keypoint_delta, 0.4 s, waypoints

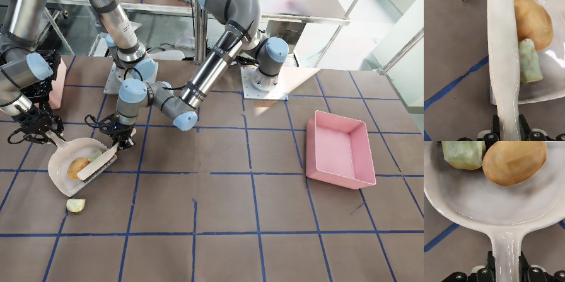R -569 748 403, 21 96 -17, -62 0 -78, 28. L -333 749 389, -41 89 -20, -76 -22 61, 23. Camera 820, 7 86 50, 100 -8 0

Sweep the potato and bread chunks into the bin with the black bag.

R500500500482500479516500522 L502474499518505485484496513
